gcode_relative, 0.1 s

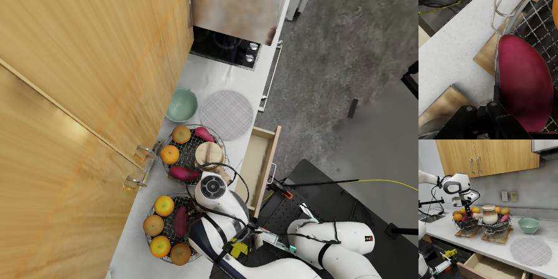R 404 207 386, 0 18 -98, 28 95 17, 49. Camera 353 220 1510, 18 -20 -96, -76 -65 0

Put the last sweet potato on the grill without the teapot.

G91 G1 X0.0 Y0.0 Z0.0 A0.3 B0.0 C0.0 S9.3
